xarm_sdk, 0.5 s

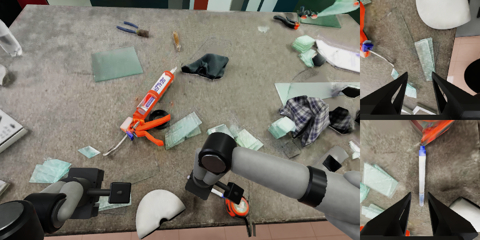R 402 12 22, 13 -7 -99, -85 51 -14, 36. L 367 299 95, 20 -6 -98, -98 5 -20, 53. Camera 259 115 606, 54 -7 -84, -5 -100 5
right.set_servo_cartesian([401.9, 12.2, 22.3, -171.7, 0.3, -120.8])
right.set_gripper_position(343)
left.set_servo_cartesian([366.7, 298.9, 95.0, -168.5, -2.8, -93.6])
left.set_gripper_position(505)

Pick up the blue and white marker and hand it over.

right.set_servo_cartesian([400.0, 10.9, 14.1, -172.2, -0.2, -120.4])
right.set_gripper_position(341)
left.set_servo_cartesian([368.6, 296.8, 127.1, -154.4, -1.4, -110.0])
left.set_gripper_position(395)
